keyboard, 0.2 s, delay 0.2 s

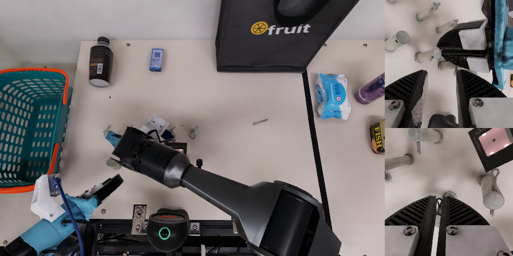R -153 622 107, -21 97 13, 82 24 -51, 7. L -198 567 34, 49 60 63, 69 -71 15, 32. Camera 691, -1 96 29, 100 1 0

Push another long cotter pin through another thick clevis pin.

R> f1 s1 z12
